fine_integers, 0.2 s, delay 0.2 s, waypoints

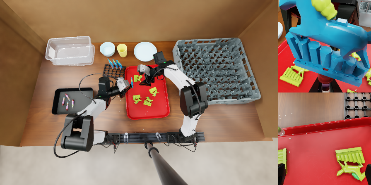R 385 8 107, -1 72 -69, 100 -6 -8, 87. L 322 75 130, 41 -85 -34, -91 -42 -3, 10. Camera 29 30 895, 31 -1 -95, -2 -100 0
38472,784,10675,-18082,-16464,-6960,8735,32164,7460,13005,18264,-11868,12993,962

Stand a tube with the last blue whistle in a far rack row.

42475,2238,6747,-18994,-18889,-5337,8830,35987,12200,11120,19855,-10373,13435,376
